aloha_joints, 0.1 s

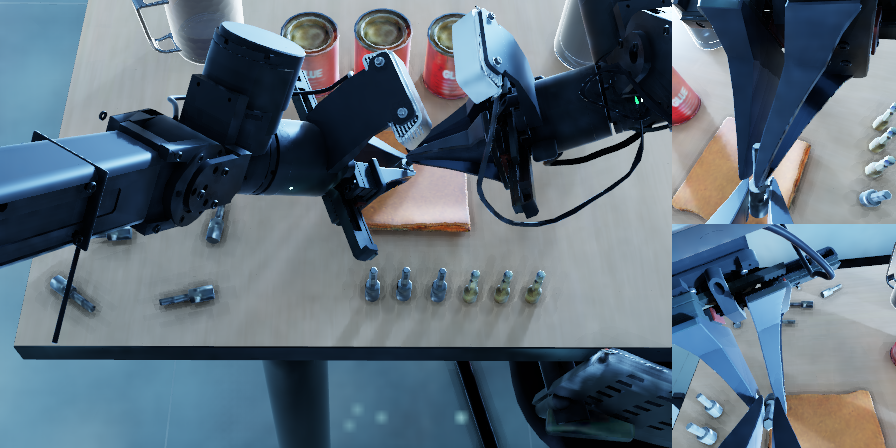R joints 10 126 95 -39 -65 -62, 427 -66 102, -5 91 -41, 99 0 -14, 5. L joints -33 119 80 0 26 30, 422 -44 83, 36 -74 -57, -93 -36 -12, 12. Camera -6 -11 698, 52 2 -86, 3 -100 0
[-0.568, 2.078, 1.389, 0.008, 0.450, 0.520, 0.14, 0.170, 2.201, 1.658, -0.685, -1.137, -1.084, 0.06]

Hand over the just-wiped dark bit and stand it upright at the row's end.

[-0.568, 2.078, 1.389, 0.008, 0.450, 0.520, 0.00, 0.168, 2.203, 1.655, -0.681, -1.128, -1.082, 0.00]
